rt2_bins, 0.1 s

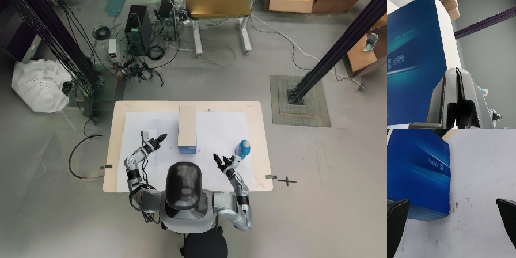R 248 -162 112, 83 43 -36, 3 -67 -74, 82. L 333 133 198, 71 -70 -11, -25 -40 88, 0. Camera -17 -9 1191, 37 0 -93, 3 -100 2

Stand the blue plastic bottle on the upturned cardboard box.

0 127 125 128 123 125 127 0 128 128 131 131 125 127 255
